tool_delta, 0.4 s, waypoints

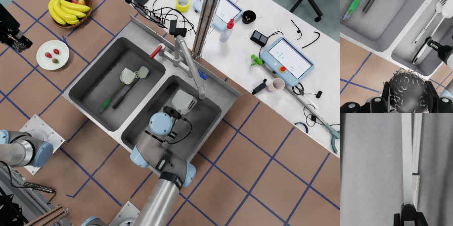R -34 863 62, 0 100 -1, 86 0 -50, 21. L -416 424 271, 42 85 -31, 90 -42 7, 40. Camera 976, -1 98 18, 100 1 0

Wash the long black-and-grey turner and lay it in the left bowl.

R498579420500500483480 L500500500500500500460
